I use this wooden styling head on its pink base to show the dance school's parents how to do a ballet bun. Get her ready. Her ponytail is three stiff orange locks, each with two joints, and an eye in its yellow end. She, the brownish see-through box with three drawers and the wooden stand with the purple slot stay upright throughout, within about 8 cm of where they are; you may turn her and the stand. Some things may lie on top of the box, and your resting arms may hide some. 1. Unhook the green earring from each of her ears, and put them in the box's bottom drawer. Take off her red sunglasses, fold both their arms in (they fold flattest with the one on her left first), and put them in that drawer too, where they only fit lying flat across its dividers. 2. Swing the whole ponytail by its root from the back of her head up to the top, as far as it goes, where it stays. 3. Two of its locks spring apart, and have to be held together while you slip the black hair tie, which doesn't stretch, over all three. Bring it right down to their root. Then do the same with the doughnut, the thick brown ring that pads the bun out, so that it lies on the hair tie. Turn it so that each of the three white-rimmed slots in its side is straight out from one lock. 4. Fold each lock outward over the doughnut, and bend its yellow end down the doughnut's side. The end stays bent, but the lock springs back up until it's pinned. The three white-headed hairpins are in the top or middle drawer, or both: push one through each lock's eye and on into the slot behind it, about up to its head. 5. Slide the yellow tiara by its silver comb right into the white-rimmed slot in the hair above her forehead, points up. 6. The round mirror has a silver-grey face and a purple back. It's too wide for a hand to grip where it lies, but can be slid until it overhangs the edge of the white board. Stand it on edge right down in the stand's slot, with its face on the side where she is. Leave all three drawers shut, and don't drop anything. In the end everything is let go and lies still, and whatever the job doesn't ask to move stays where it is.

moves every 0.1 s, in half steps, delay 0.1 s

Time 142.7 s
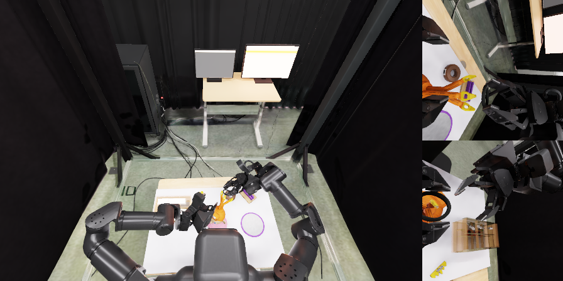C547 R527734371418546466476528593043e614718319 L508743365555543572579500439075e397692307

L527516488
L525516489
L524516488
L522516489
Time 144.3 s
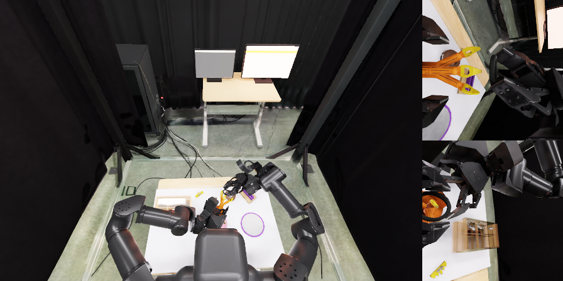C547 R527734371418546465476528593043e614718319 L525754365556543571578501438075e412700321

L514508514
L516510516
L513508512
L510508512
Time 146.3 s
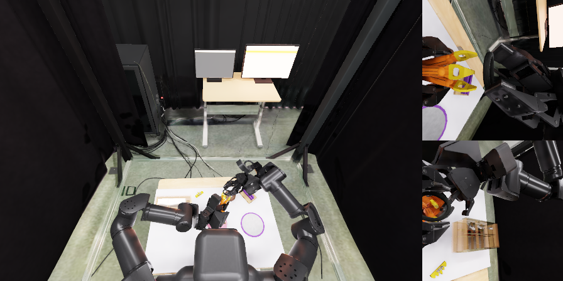C547 R527734371418546465476528593043e614718319 L529756370557543570578500437039e416701323

L496500495500500500488
L498500494501500502492
L498500494501500502492
L498500494
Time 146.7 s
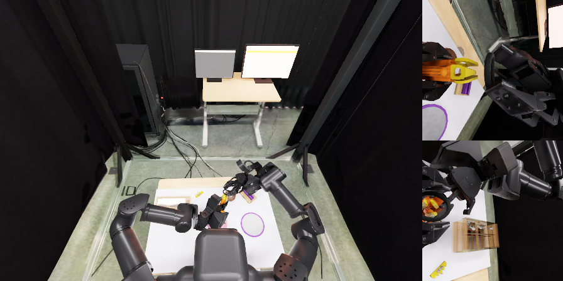C547 R527734371418546465476528593043e614718319 L528756369556543571578500438029e416701323

L496500495
L496500495
L496500495
hold
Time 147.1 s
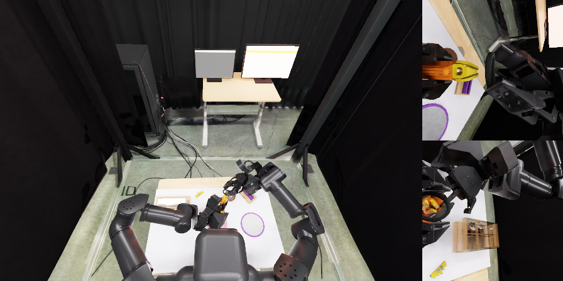C547 R527734371418546465476528593043e614719319 L528755368557543571578500437026e415701323

hold
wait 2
R498508494
R495518488
R494524487
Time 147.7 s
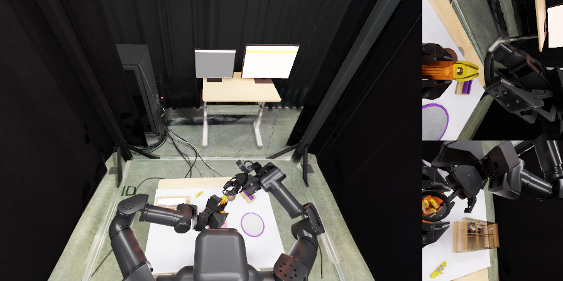C547 R526735370418546466476527593043e614719318 L527755368556543571578500437026e415700323

R495526488
R495526488
R495526488
R497524490
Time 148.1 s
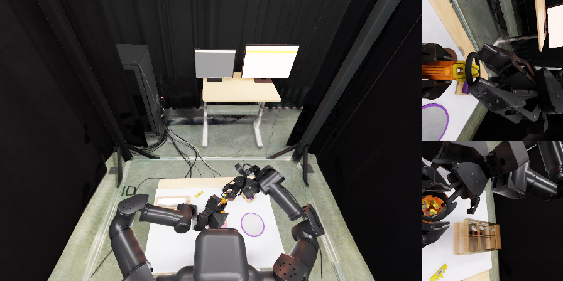C547 R525739368418546466476527593043e614721317 L527755368556543571578500437026e415700323

R496520493
R498518494
R498516494
R498516494
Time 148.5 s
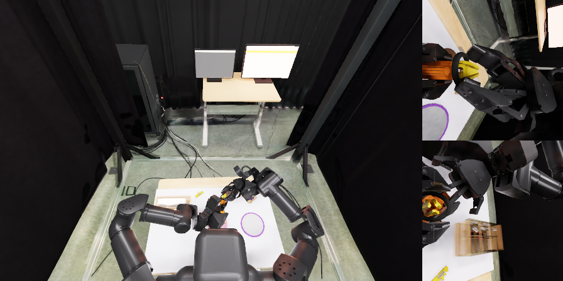C547 R524742367418545466476528593043e614722316 L527755368556543571578500437026e415700323

R498516494
R498512494
R499508496
R502504499
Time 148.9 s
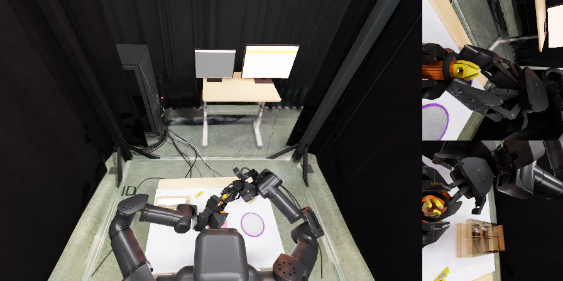C547 R523745366418545465476528593043e614724315 L527755368556543571578500437026e415700323

hold
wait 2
L500500500500500500518
L500500500500500500518
L503494503499500498513
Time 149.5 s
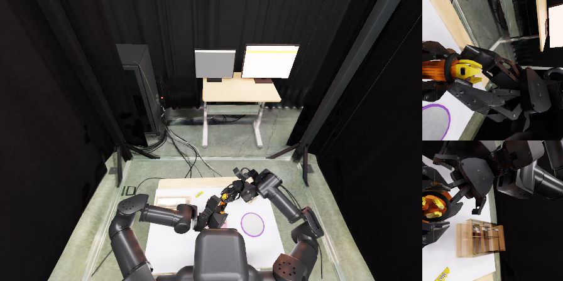C547 R524745366418546465476528593043e614724315 L527756368556543570578501437035e415700323

L503492503
L503492503
L501496502
hold
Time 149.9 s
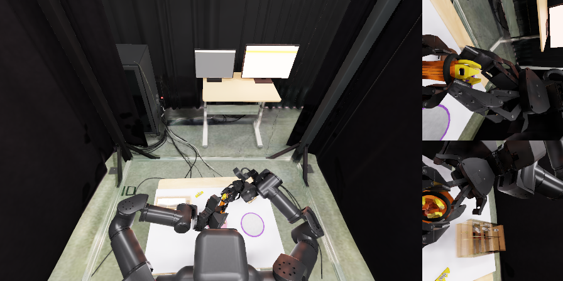C547 R524745366418546465476528593043e614724315 L527756368556544570578500437043e415700322

L495492491
L489488483
L485486479
L490494485
L489494483500500500506
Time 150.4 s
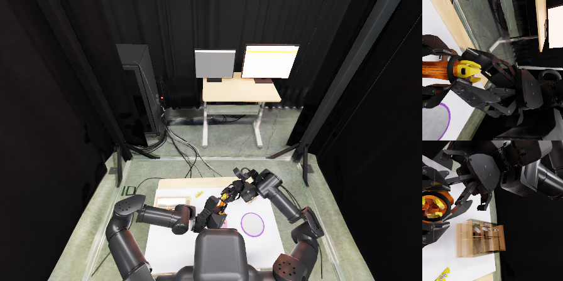C547 R524745366418546465476528593043e614724315 L525753365557543570578500437043e412699321

L483492480500500500506
L482490476
L484490477
L487494482
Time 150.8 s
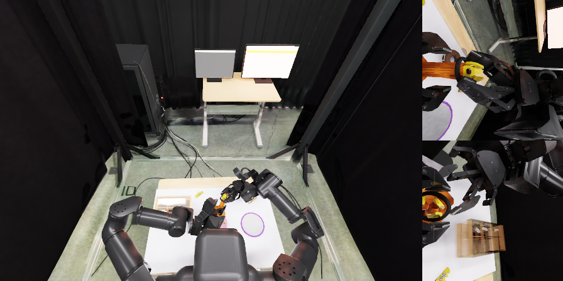C547 R524745366418546465476528593043e614724315 L522751362557543571578499438048e409698319

L487494482501500502513
L485492479500500503513
L484490474498500501510
L484488477
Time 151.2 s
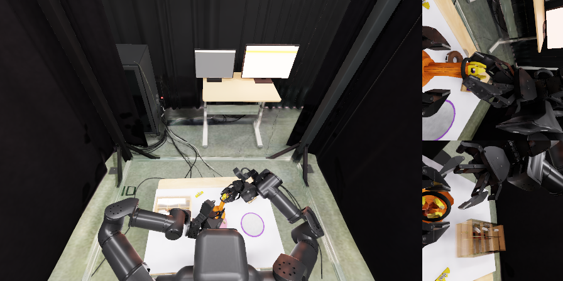C547 R524745366418546465476528593043e614724315 L519749358556543571578500438060e406697316

L485492479
L486492480
L487494482
L489492483500502500513
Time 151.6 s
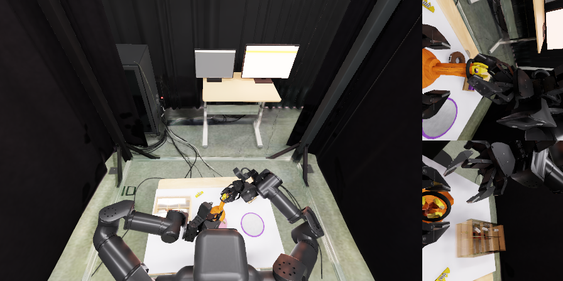C547 R524745366418546465476528593043e614724315 L516747355556543571578500438061e403696313

L487494485500502500513
L490496485500500500509
L491496486
L493496488
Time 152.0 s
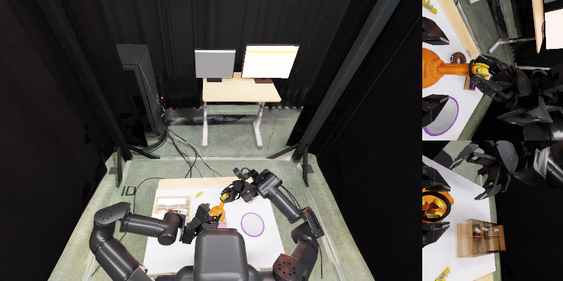C547 R524745366418546465476528593043e614724315 L514745352557542571578500438073e400695310

L494498490
L494498490
L494498492
L494498492
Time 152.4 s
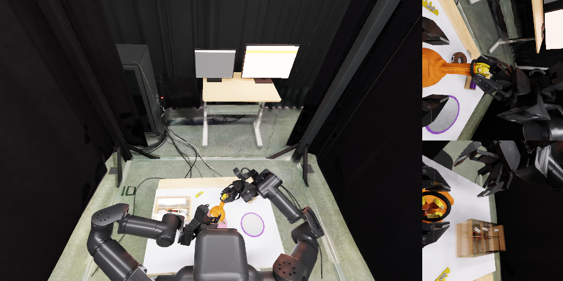C547 R524745366418546465476528593043e614724315 L513744350557542571578499438073e399695309

L495500491
L496500493
L495500494
L495500494
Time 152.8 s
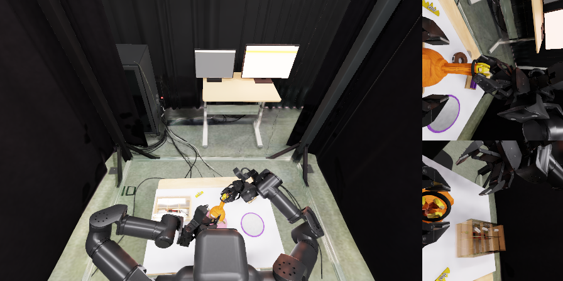C547 R524745366418546465476528593043e614724315 L512743349557542571578499438073e398695308

L496500493
L498500494
L496500495
L495500494
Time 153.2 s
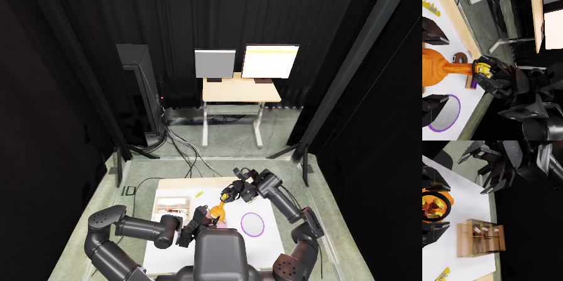C547 R524745366418546465476528593043e614724315 L512743348557542571578499438073e397695307

L495500494
L496500493
L496500493
L496500495
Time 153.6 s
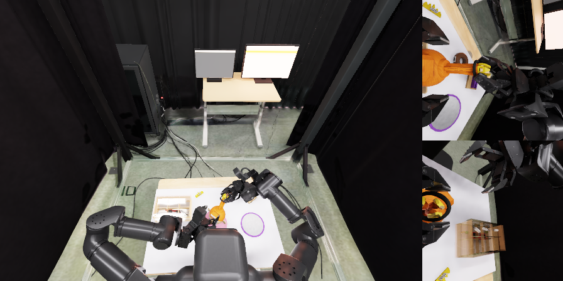C547 R524745366418546465476528593043e614724315 L511743347557542571578499438073e396695306

L497500497
hold
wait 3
R495514494
R491528489
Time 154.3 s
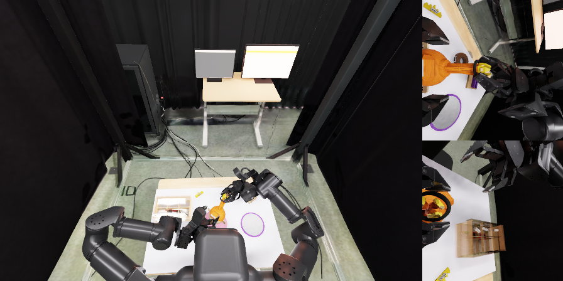C547 R523745366418546466476527593043e614724315 L510742347557543571578500438073e396694305

R490538485
R489538483
R489538483
R489538483
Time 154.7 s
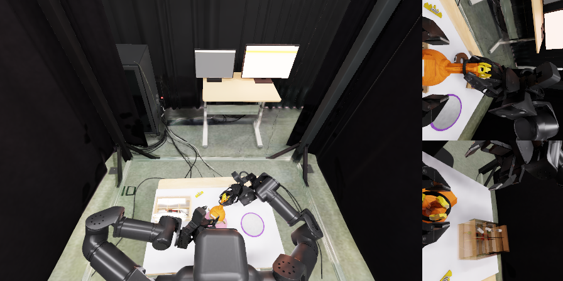C547 R522752364418546466477527593043e614727313 L510742347557543571578500438073e396694305

R489536483
R487536485
R488530486
R490526488
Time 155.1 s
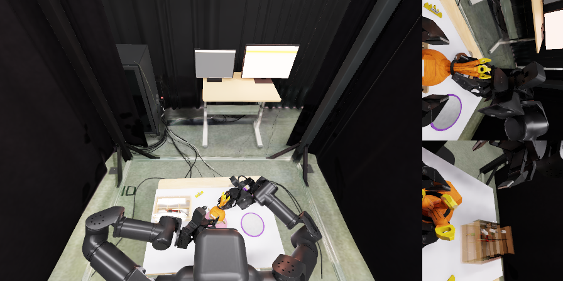C547 R520758362418546466477527593043e614729312 L510742347556543571578500438073e396694305

R494514492498500501540
R496506495498500501540
R497502500500500500533
R497500500500500500514
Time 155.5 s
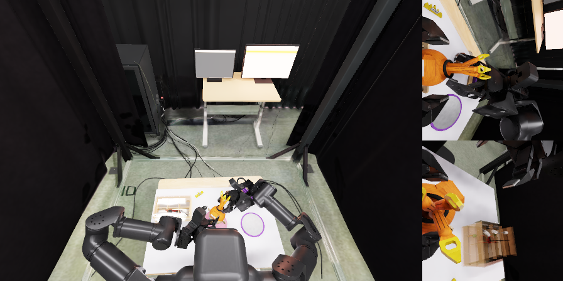C547 R519761360418545466477528593076e614731311 L510742347556543571578500438073e396694305

hold
hold
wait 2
R528498508
R554498515
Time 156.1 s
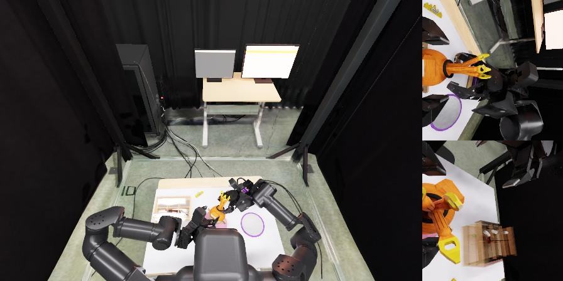C547 R519761360418545465476528593084e614730311 L510742347556543571578500438073e396694305

R568500521
R543500516
R534500513
R535500510
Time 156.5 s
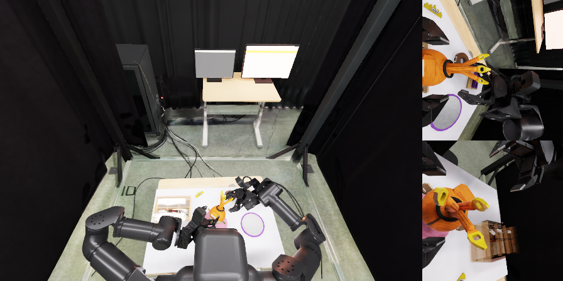C547 R528761362418545465476528593084e617729309 L510742347556543571578500438073e396694305

R537500513
R530500511
R525500508
R522500508
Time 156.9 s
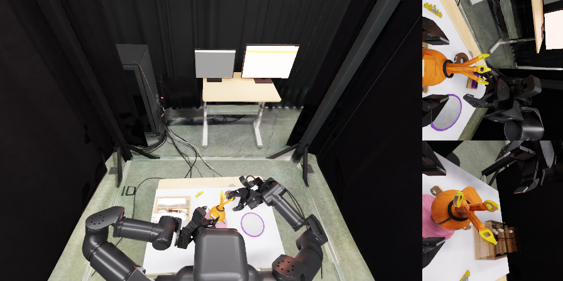C547 R533761363418545465476528593084e619728308 L510742347556543571578500438073e396694305

R519500507
R519500507
R519500507
R518500506
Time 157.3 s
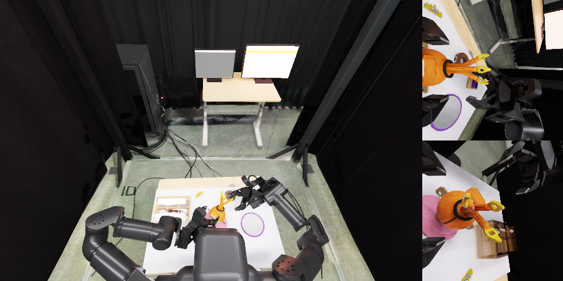C547 R537761364418545465476528593084e620727308 L510742347556543571578500438073e396694305

R512500505
R507500505
R505500503
R504498502
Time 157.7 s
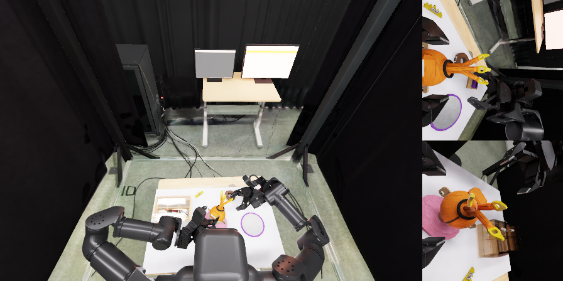C547 R538761365418545465476528593084e620727307 L510742347556543571578500438073e396694305

R504498502
R504498502
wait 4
R500516518503516495500
R500530534505530491500
R501536536507534489505
R501538536507534489505
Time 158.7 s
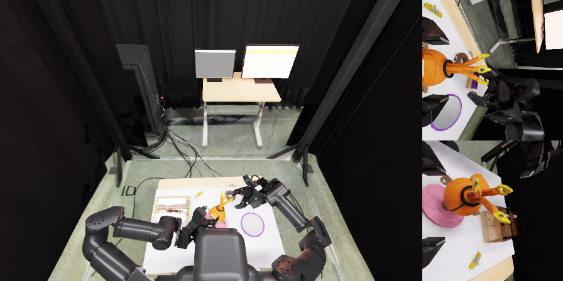C547 R539765370416550479492525596085e621727306 L510742347556543571578500438073e396694305

R503538534505534491507
R501538533505534491500
R501538533504534489505
R500538534504534489500
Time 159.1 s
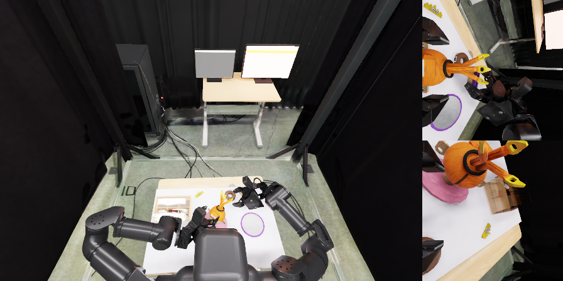C547 R539772379418557504519520596092e623728303 L510742347556543571578500438073e396694305

R498536535505534491505
R496536532505532491500
R496538532505532491505
R494538534505534491500
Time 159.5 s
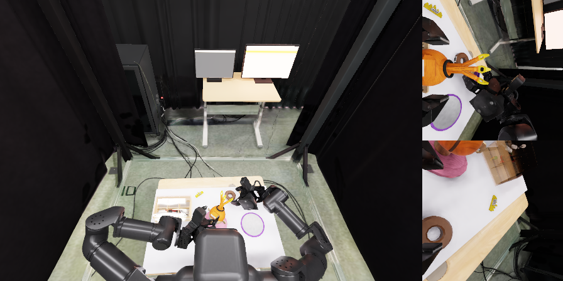C547 R541780388427563527544512589097e622731301 L510742347556543571578500438073e396694305

R493522516502518496500
R492518512503514497500
R498522523505522493500
R493526516503520495500
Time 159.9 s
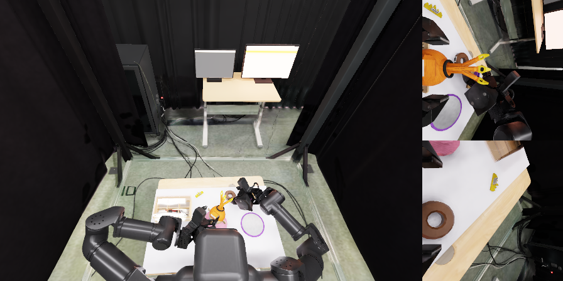C547 R541784394437565542559506580099e619735301 L510742347556543571578500438073e396694305

R492514506502510499500
R495512507499508498506
R498514510500512497506
R495512509500510497500
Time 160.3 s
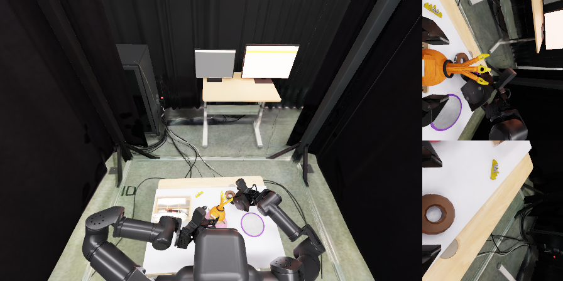C547 R541787396443566549567503574101e617738300 L510742347556543571578500438073e396694305

R495512507500508497500
R496512508502510499500
R496512508502510499500
R498514507500508497500
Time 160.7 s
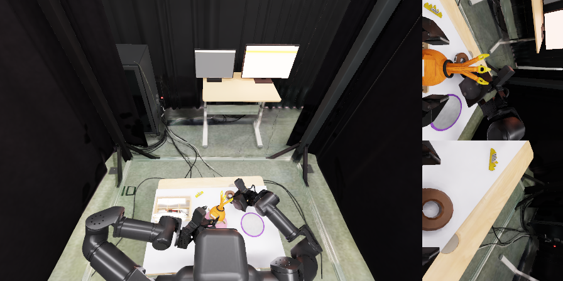C547 R541789399448567554572500569104e615740301 L510742347556543571578500438073e396694305

R497508503
R497504500
hold
hold
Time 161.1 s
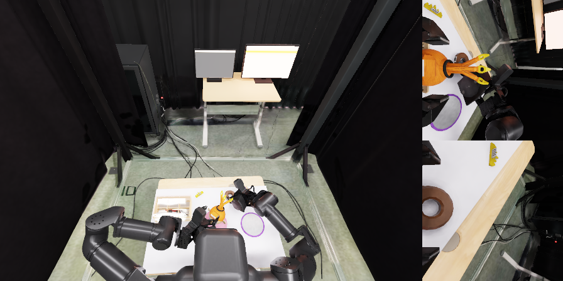C547 R541790400450567555574499567104e613741301 L510742347556543571578500438073e396694305

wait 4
R498530504498502501500
R496560511
R495556504
R496540498
R496526501
